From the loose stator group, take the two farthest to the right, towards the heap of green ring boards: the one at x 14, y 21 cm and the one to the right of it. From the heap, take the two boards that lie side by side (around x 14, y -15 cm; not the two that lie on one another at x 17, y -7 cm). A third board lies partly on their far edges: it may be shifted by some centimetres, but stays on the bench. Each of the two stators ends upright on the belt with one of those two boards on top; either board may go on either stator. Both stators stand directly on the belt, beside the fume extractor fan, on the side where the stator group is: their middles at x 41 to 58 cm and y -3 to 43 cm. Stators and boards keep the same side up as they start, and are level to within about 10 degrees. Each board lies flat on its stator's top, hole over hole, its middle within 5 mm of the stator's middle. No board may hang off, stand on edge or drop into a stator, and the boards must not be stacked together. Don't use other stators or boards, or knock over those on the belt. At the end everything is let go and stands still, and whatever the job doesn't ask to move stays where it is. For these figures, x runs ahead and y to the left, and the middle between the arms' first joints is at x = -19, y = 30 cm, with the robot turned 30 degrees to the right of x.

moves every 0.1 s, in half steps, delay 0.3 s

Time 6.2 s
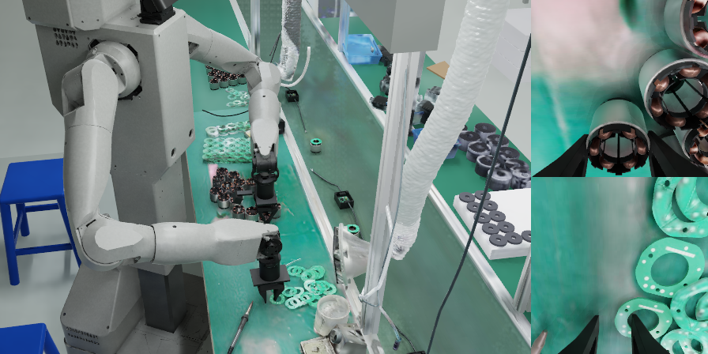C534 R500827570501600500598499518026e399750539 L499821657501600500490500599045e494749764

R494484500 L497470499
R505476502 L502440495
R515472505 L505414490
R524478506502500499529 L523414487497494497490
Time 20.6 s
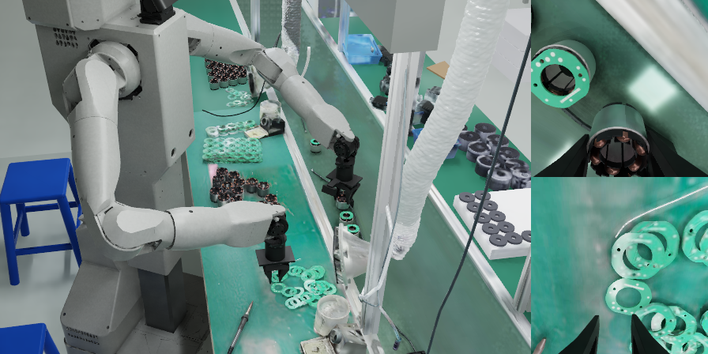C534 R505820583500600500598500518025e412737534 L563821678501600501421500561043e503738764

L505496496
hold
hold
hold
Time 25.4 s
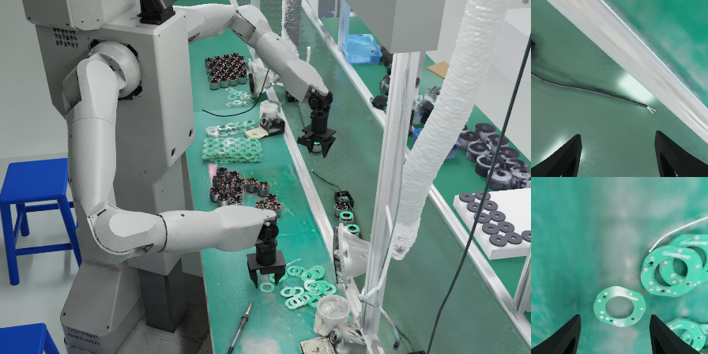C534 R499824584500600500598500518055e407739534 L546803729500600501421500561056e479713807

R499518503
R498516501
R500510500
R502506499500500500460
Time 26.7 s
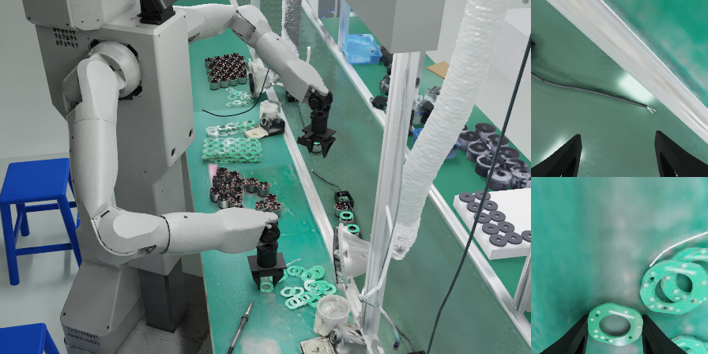C534 R499827585499600500598501518042e409740535 L546803729500600501421500561056e479713807

R530442523
R535462549
R544474573
R560478604
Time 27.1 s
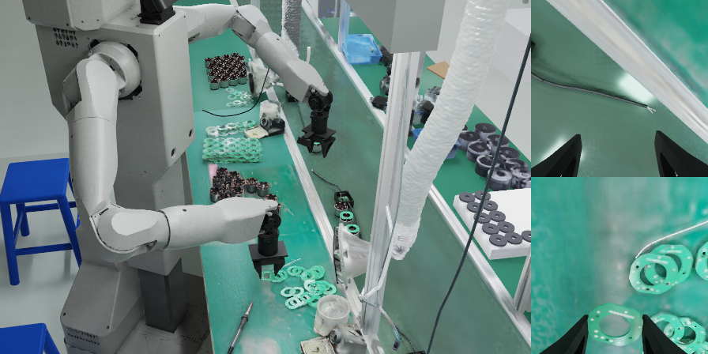C534 R501816587499600500598501517042e412739535 L546803729500600501421500561056e479713807

R567478618
R575478622
R577480621
R578482618
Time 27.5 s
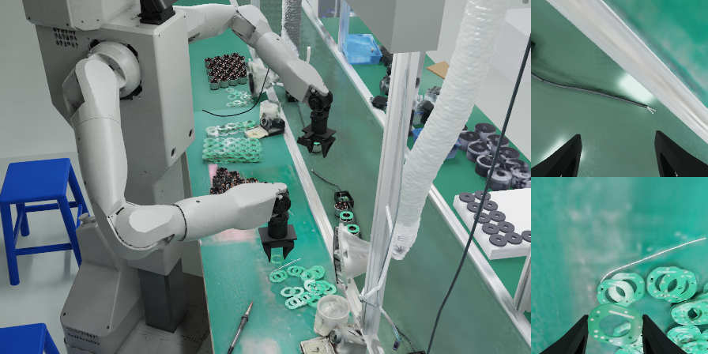C534 R510812604499600500598501518042e423741542 L546803729500600501421500561056e479713807

R578484620
R581486621
R586486624e602494603
R589488627e601488612
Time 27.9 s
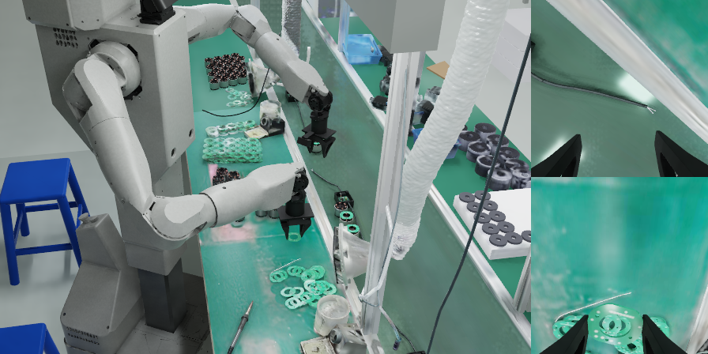C534 R523809625499600501598501518042e441745556 L546803729500600501421500561056e479714807

R596486629e601484623
R600486634e597482635
R602490639e591478650
R604492643e588474664
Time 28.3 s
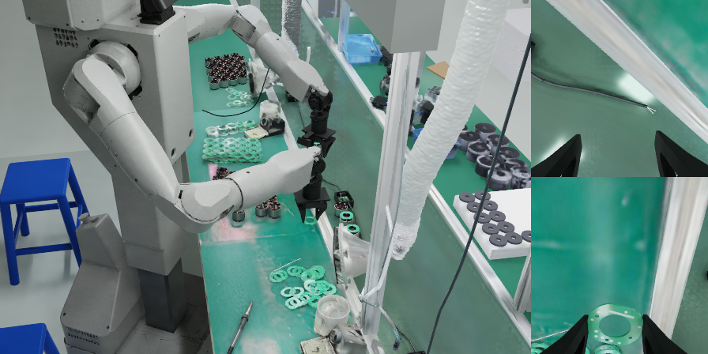C534 R537808644499600500598501518042e456744573 L546803729500600501421500561056e479714807

R608494648e582468683
R600500638e570466679
R593504630e559466678
R571516606e542474653
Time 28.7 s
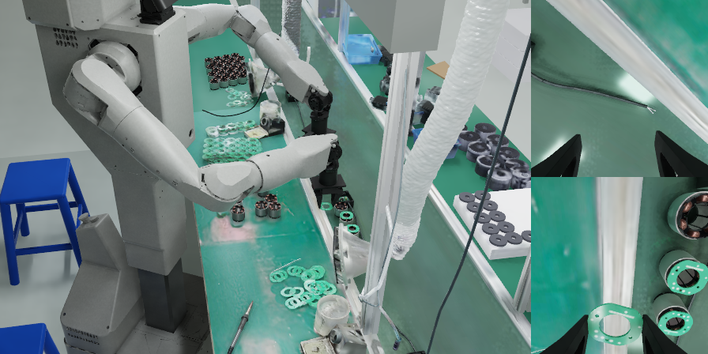C534 R550808660499600500598501518042e467742592 L546803729500600501421500561056e479714807

R551526581e526482629
R531532555e514492591
R510532528e502500552
R500524506
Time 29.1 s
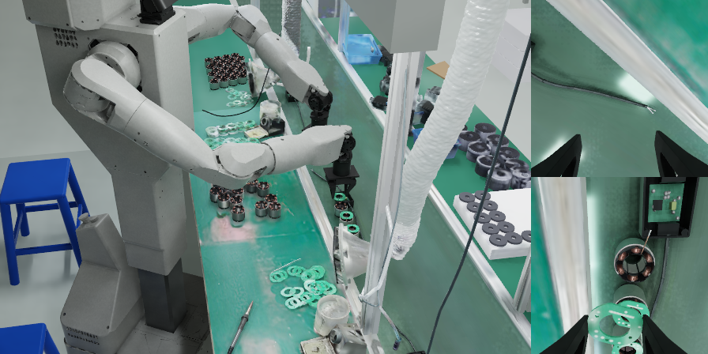C534 R562810675500600500598500518042e474739611 L546803729500600501421500561056e479714807

R499520492
R502514489
R502506493
R500502496
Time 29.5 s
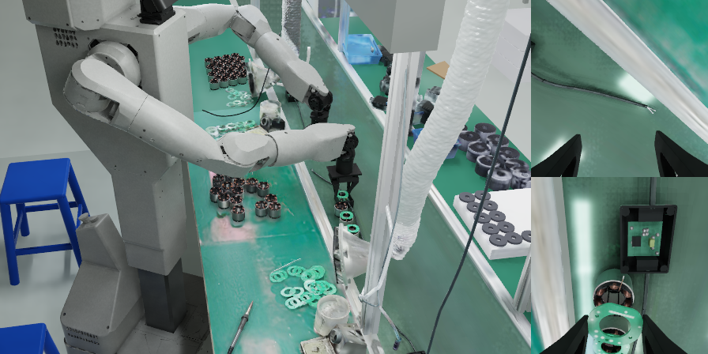C534 R563814680500600501598500518042e475738620 L546803729500600501421500561056e479714807

R500502496
hold
R502502495
hold
R499508496
R499512496
R497520497
R497524497
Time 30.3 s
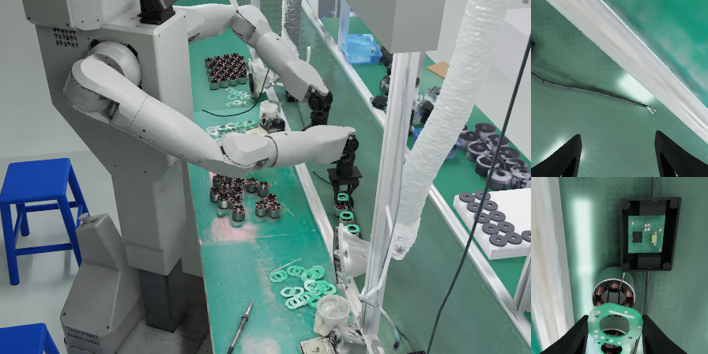C534 R564815679500600501598500518042e475739621 L546803729500600501421500561056e479714807

R496524500
R496522501
R498514505
R499510509
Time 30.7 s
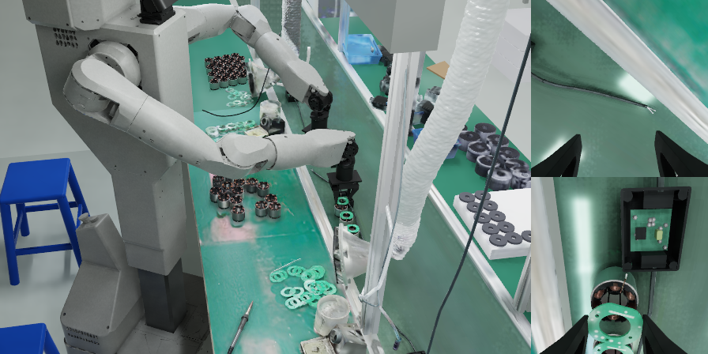C534 R563819677500600500598500518042e474740621 L546803729500600501421500561056e479714807

R499506509
R501504508
R500504506
R500504506
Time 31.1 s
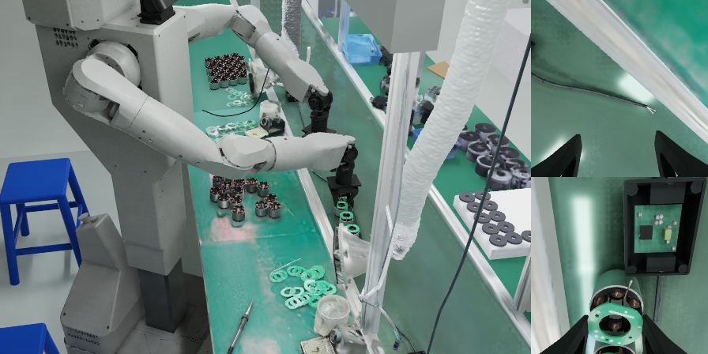C534 R563821677499600500598501518042e474741622 L546803729500600501421500561056e479714807

R500504506
R500504506
R500504506
R500504506
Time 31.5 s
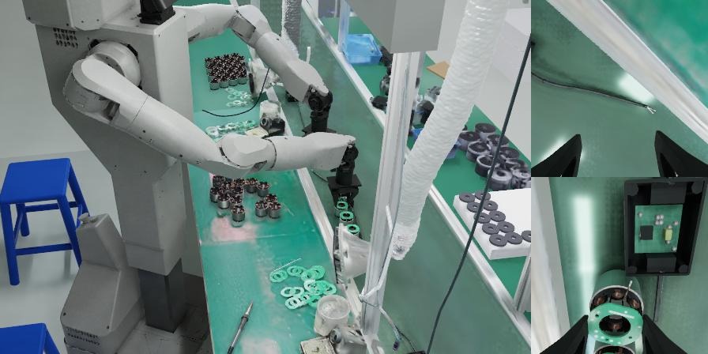C534 R563821677499600500598501518042e474741622 L546803729500600501421500561056e479714807

R500504506
R500504506
R501494508
R501482508
R502480510
R500480513
R500496506
R501510502
R501514502
R501514502
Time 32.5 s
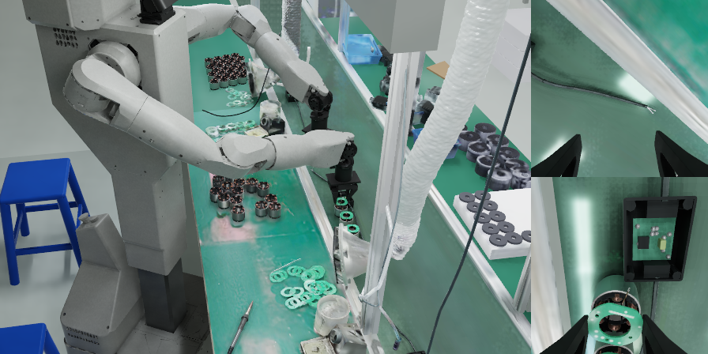C534 R563819679500600500598500518042e474741622 L546803729500600501421500561056e479714807

R498508507
R497502510
R497500510
R497500510
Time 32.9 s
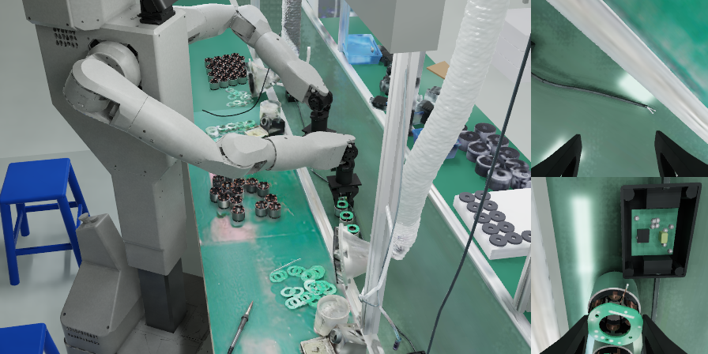C534 R563821678500600499598500517042e474741623 L546803729500600501421500561056e479714807

R497500510
R498500507
R498500507
R498500507
R498500507
R498490507
R498480507
R498478505
R500482496
R503496490
R505510483
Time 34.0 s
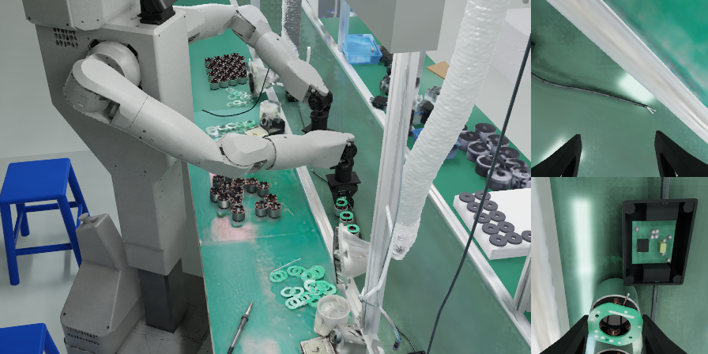C534 R562820681500600501598500519042e474741623 L546803729500600501421500561056e479714807

R503514486
R504514488
R503508490
R500502496
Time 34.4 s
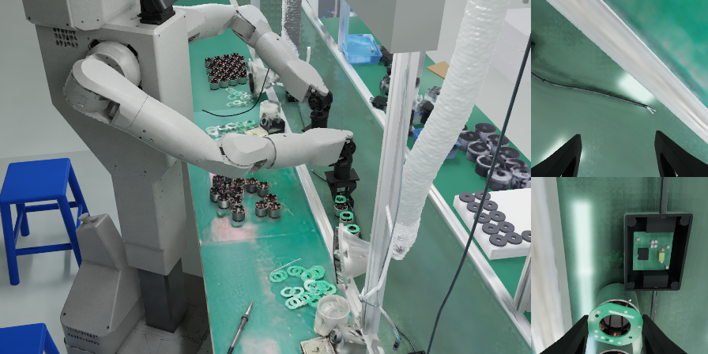C534 R562820681500600501598500518042e474741623 L546803729500600501421500561056e479714807

R503498497
R502498495
R502498495
R504498492
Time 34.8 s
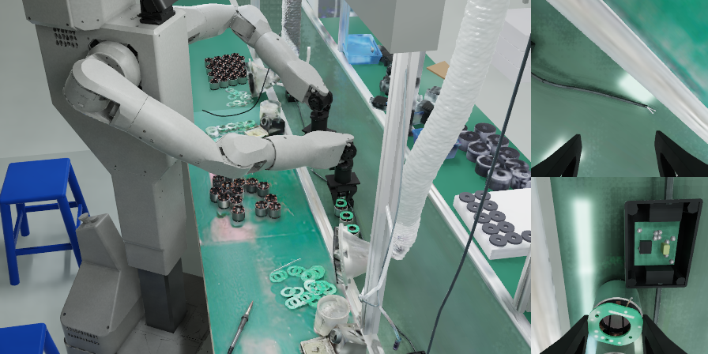C534 R562821680500600500598500518042e473741623 L546803729500600501421500561056e479714807

R502498493
R502498495
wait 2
R499492498
R501484497
R504482492
R508484486
R506498487
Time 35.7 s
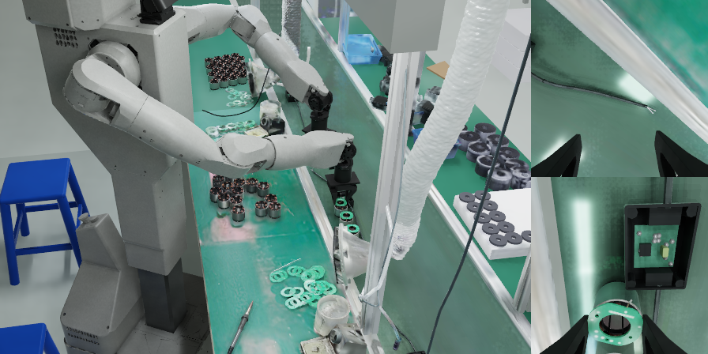C534 R562820681499600501598500518042e474741623 L546803729500600501421500561056e479714807

R503512490
R500516496
R499516498
R498510501
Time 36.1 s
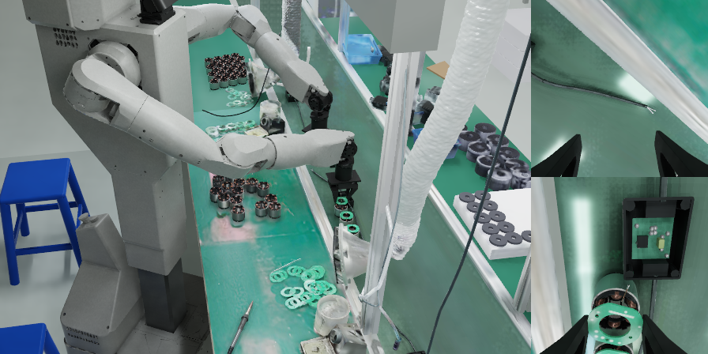C534 R563819679500600500598500518042e474740622 L546803729500600501421500561056e479714807

R498504507
R500500506
R500500506
hold
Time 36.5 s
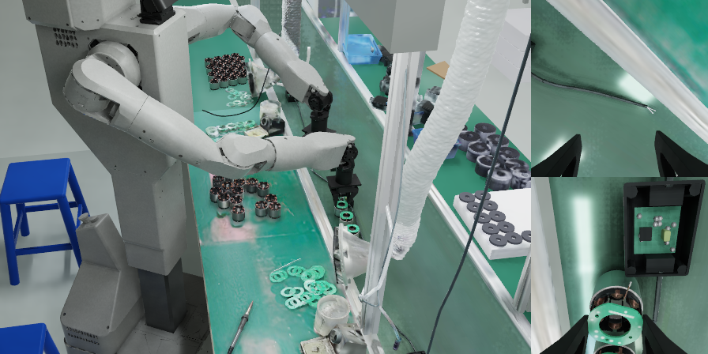C534 R563821677499600500598501518042e474741622 L546803729500600501421500561056e479714807

hold
hold
hold
hold
R499500503
hold
hold
R499500503
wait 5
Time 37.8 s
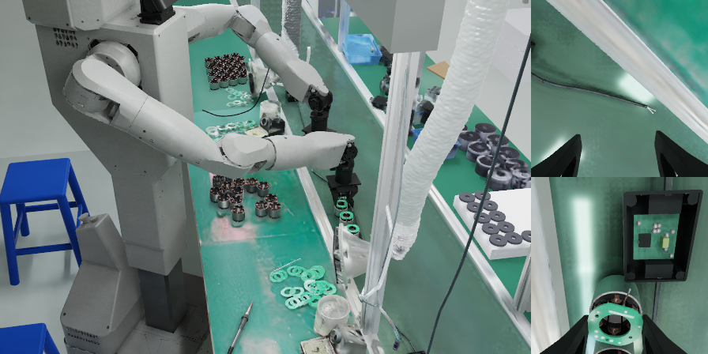C534 R563821679499600500598500518042e474741623 L546803729500600501421500561056e479714807

R500500500500500500514
R500500500500500500514
R500500500498500501513
hold
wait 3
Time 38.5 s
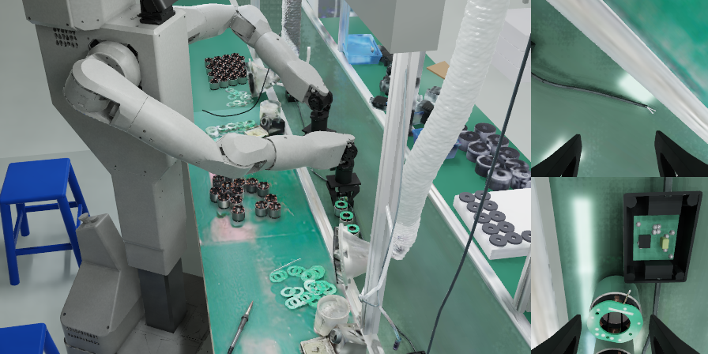C534 R563821679499600500598501518054e474741623 L546803729500600501421500561056e479714807

R501490497
R499478498
R500450494
R502426493
R504416482
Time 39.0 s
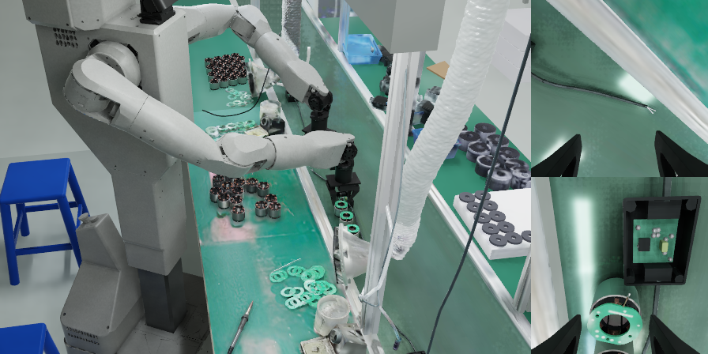C534 R562820680499600500598501518054e474740622 L546803729500600501421500561056e479714807

R503416473
R500438477
R501460480
R501480491
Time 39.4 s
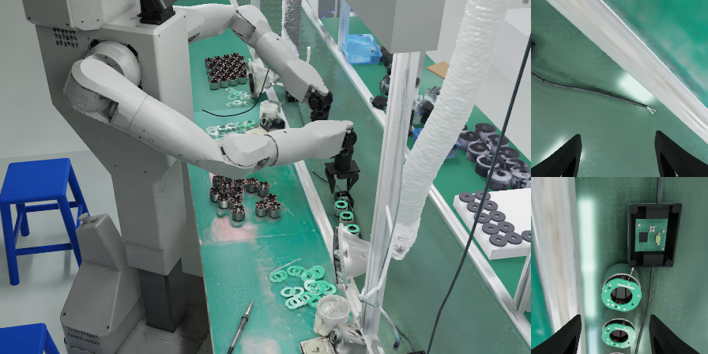C534 R561805679499600500598501519054e476737616 L546803729500600501421500561056e479714807

R500494494
hold
hold
hold
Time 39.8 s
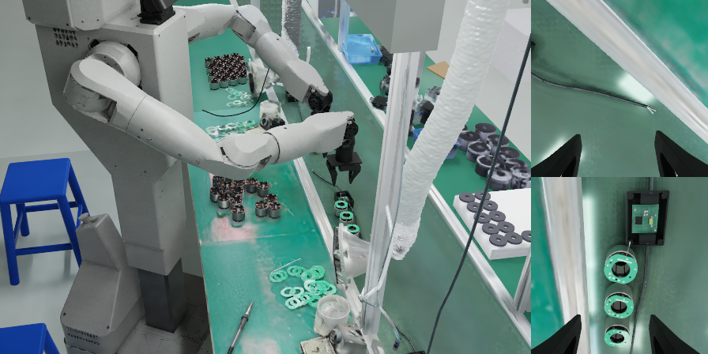C534 R562800677500600500598500518054e477734611 L546803729500600501421500561056e479714807

hold
hold
hold
hold
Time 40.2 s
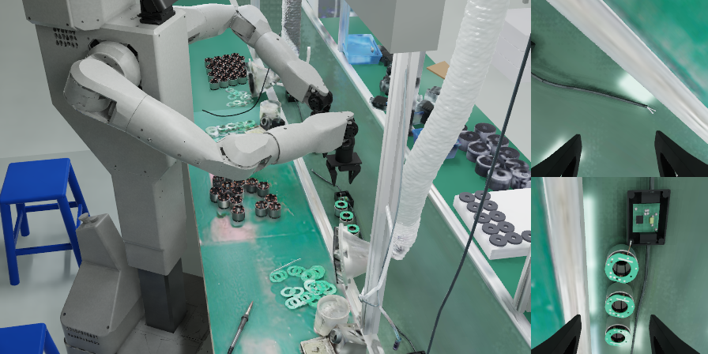C534 R562800677500600500598500518054e477734611 L546803729500600501421500561056e479714807

hold
hold
hold
hold
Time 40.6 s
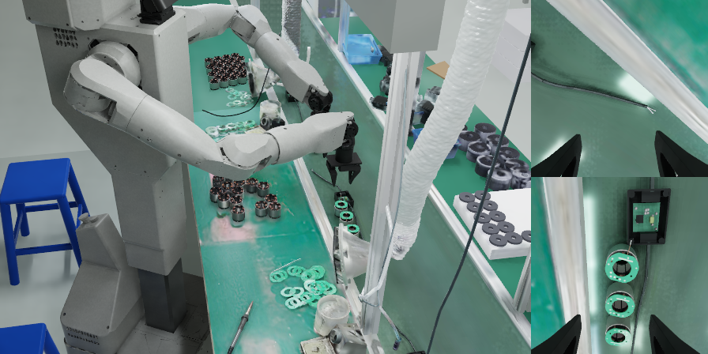C534 R562800677500600500598500518054e477734610 L546803729500600501421500561056e479714807

hold
hold
hold
hold
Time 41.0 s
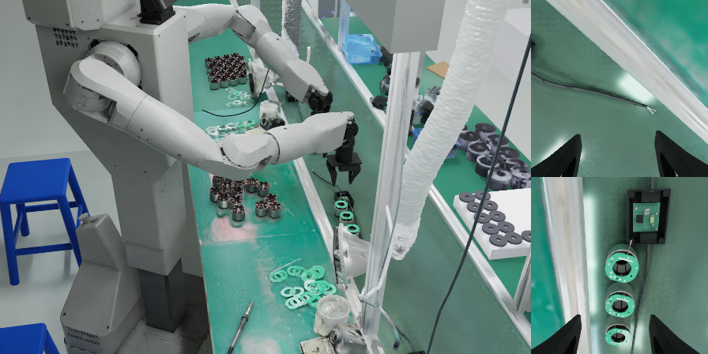C534 R562800677500600500598500518054e477734610 L546803729500600501421500561056e479714807

hold
hold
hold
hold
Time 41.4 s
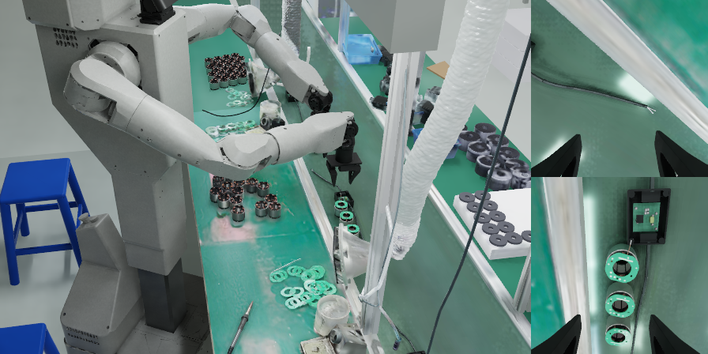C534 R562800677500600500598500518054e477734610 L546803729500600501421500561056e479714807

done
